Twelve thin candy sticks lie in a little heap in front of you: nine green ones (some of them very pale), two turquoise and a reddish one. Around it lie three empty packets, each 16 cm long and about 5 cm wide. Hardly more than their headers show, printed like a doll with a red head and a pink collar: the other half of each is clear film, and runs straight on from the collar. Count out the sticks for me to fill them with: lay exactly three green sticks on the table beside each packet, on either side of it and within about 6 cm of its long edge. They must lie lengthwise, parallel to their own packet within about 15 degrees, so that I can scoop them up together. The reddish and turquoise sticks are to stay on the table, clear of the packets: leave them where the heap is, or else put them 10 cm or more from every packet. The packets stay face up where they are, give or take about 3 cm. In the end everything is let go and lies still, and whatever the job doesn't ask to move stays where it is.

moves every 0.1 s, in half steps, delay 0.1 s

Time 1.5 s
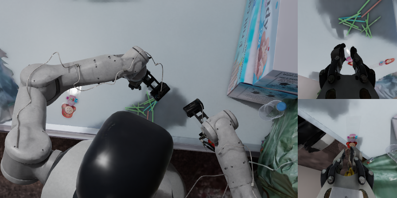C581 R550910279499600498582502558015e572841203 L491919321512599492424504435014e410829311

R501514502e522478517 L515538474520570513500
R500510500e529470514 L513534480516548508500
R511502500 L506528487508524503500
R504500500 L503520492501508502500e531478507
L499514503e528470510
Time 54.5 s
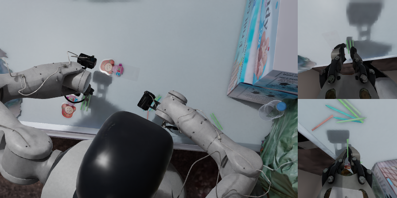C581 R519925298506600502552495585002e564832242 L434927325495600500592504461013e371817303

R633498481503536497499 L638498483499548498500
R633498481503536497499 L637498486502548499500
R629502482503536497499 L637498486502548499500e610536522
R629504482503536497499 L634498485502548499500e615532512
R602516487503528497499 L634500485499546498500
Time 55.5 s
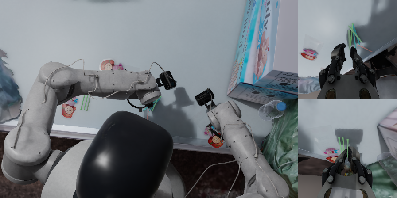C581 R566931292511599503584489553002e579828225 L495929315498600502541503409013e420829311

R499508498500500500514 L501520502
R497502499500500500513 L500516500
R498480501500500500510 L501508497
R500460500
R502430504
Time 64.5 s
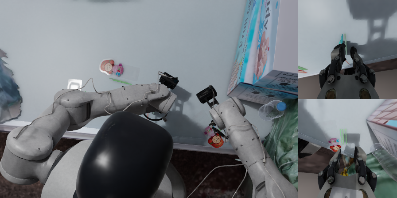C581 R565913292511599502584489553040e584822221 L504937309496600501584504446014e431842293

L500502500500500500494
L500504500500500500494
L499502498500500500489
L499502498500500500492
hold
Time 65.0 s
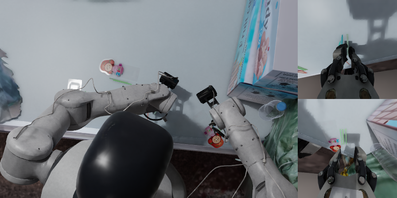C581 R565913292511599502584489553040e584822221 L504937309496600501584504446002e431842293

hold
hold
L499488498
L499474498
L501456502
L502442506
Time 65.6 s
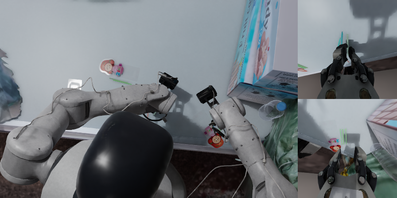C581 R565913292511599502584489553040e584822221 L504934308496600500584504446002e430842294

L505460507e488498507
L505484507e494504496
hold
hold
hold
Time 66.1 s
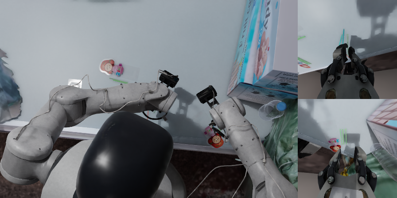C581 R565913292511599502584489553040e584822221 L504928309496600501584504446002e427841296

hold
L497498503499506498499
L490498506500510500499
L459498525501530502499
L436498539502552499499
L413500557503566501499
L405500558503574501499
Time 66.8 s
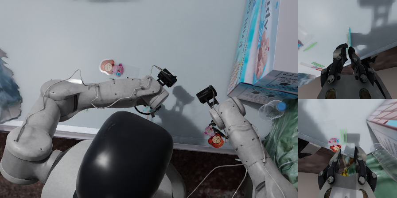C581 R565913292511599502584489553040e584822221 L496928313497600501565503424002e419839301

L402498561503578501499
L400498562503578501499
L404500562503576501499
L404504561503574501499
L424516548503556501499
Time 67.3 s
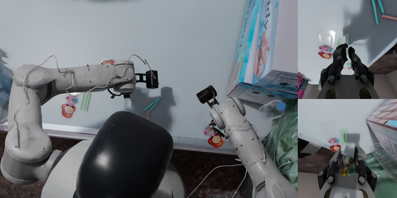C581 R565913292511599502584489553040e584822221 L474928324500600503498503400002e402829310

L441526535501540502499
L468530517500522500499
L483530511501506502499
L494524502
L497518499
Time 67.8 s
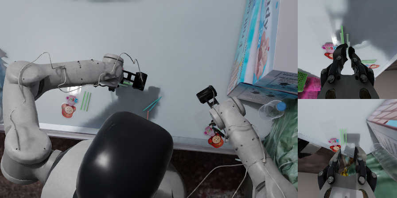C581 R565913292511599502584489553040e584822221 L465934330500600504473504404002e397826311

L497508499500500500514
L497502499500500500513
L497482499500500500509
L498462501
L500430506
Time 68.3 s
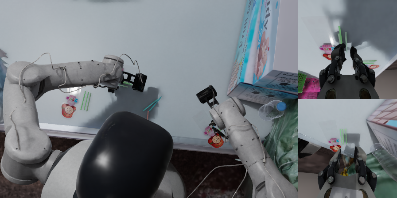C581 R565913292511599502584489553040e584822221 L464933329500600504473503404013e396825311

L503408507
L503420507502500499527
L504438505501500497527
L503468503501500497517e487494499
L500488506
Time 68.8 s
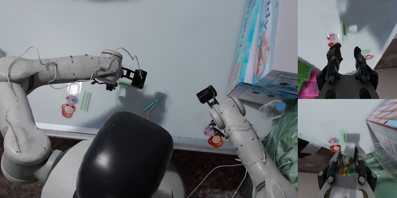C581 R565913292511599502584489553040e584822221 L464917329500600504473504404038e391819314

hold
hold
hold
hold
hold
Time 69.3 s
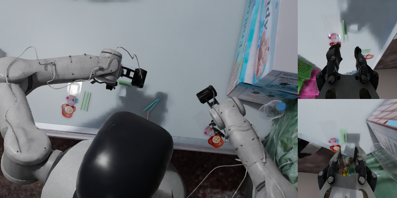C581 R565913292511599502584489553040e584822221 L464916329501600504473504404040e390819313

hold
hold
hold
hold
hold
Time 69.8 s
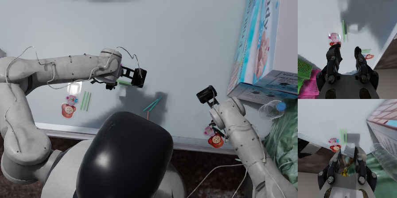C581 R565913292511599502584489553040e584822221 L464916329501600504473504404040e390819313

hold
hold
hold
hold
hold
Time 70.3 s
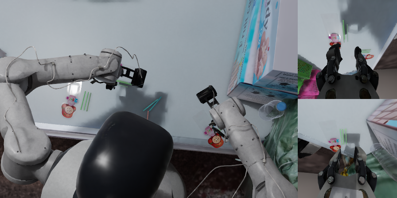C581 R565913292511599502584489553040e584822221 L464916329501600504473504404040e390819313

done
